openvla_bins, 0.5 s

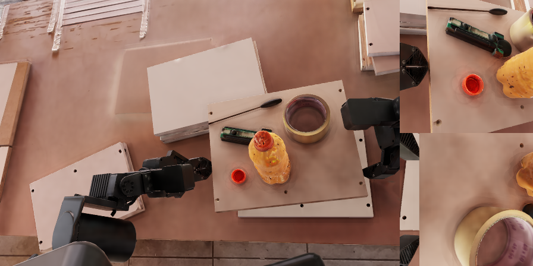R 329 35 789, -16 35 92, -5 -94 34, 103. L 17 78 840, 69 -8 72, 15 99 -4, 0. Camera 902, -28 -33 -90

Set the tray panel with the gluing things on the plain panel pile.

113 113 138 130 127 125 255 113 115 137 128 127 126 0
